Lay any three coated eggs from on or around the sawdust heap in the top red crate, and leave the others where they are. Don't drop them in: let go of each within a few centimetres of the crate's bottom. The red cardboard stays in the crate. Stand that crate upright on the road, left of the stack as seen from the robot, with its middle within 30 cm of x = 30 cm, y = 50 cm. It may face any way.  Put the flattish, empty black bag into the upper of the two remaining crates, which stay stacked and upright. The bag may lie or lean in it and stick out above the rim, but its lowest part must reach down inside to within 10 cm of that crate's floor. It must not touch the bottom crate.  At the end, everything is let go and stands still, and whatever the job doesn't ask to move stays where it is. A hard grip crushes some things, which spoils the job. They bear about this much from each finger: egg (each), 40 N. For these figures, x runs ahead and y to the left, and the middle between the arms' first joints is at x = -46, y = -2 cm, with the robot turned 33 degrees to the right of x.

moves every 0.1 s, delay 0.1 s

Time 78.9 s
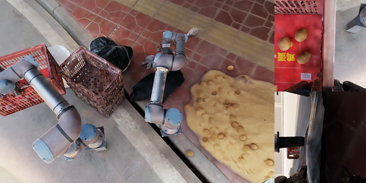C564 R576887500501547412503588547071 L323768367500600501542501409012

L472503427500492500490
L479502441500494500490
L487502460500496500490
L493501476
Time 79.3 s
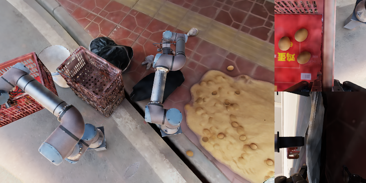C564 R576887500501547412503588547071 L317769350500600501547501412012

L497501487
L499501493
L500501496
L500501497
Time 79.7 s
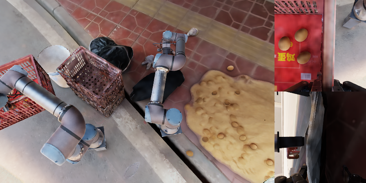C564 R576887500501547412503588547071 L316769348500600501548501412012

hold
hold
hold
hold
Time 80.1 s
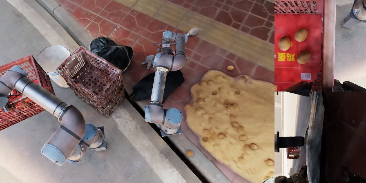C564 R576887500501547412503588547071 L316769347500600501548501412012

hold
L497503502
L488513505500503500490
L475529508500506500490
L459549511500511500490
L444571512500515500490
L433593511500519500490
